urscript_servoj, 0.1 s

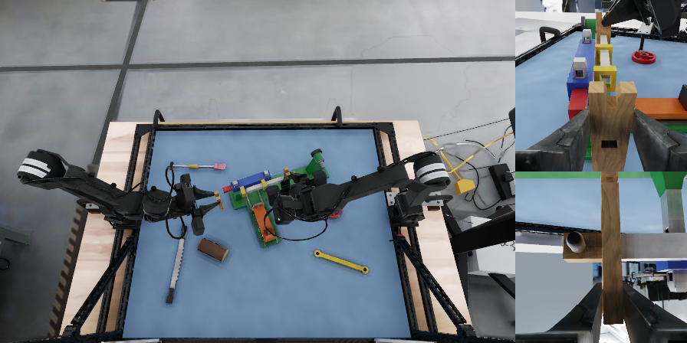R joints 7 104 66 -32 58 -114, 100 -76 140, 81 29 -50, -34 94 0, 12. L joints -11 68 7 43 -30 -9, 25 152 128, 32 -91 -26, -94 -33 0, 28. Camera -301 10 1031, 42 1 -91, 0 -100 -1
servoj([0.1182, 1.8189, 1.1525, -0.5564, 1.0062, -1.9899]) # right
rq_move(217) # right
servoj([-0.1967, 1.1937, 0.1195, 0.7495, -0.5165, -0.1536]) # left
rq_move(166) # left

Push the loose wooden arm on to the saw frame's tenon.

servoj([0.1195, 1.8298, 1.1664, -0.5586, 1.0056, -1.9828]) # right
rq_move(255) # right
rq_move(255) # left
